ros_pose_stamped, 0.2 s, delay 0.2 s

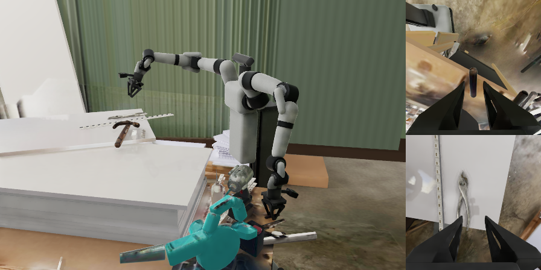R 483 -484 340, 43 4 -90, 11 -99 1, 44. L 79 496 12, 2 0 -100, -2 100 0, 36. Camera 826 1701 880, -32 -88 -34, -94 34 0
right_pose: {position: {x: 0.4832, y: -0.4836, z: 0.3396}, orientation: {x: -0.974, y: -0.057, z: -0.219, w: 0.006}}
right_gripper: {position: 0.0445}
left_pose: {position: {x: 0.0794, y: 0.4959, z: 0.0119}, orientation: {x: -0.009, y: 1.000, z: -0.001, w: 0.010}}
left_gripper: {position: 0.0363}

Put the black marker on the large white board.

right_pose: {position: {x: 0.4833, y: -0.4833, z: 0.3398}, orientation: {x: -0.974, y: -0.057, z: -0.220, w: 0.006}}
right_gripper: {position: 0.0449}
left_pose: {position: {x: 0.0787, y: 0.4971, z: 0.0117}, orientation: {x: -0.012, y: 1.000, z: 0.000, w: 0.013}}
left_gripper: {position: 0.0000}
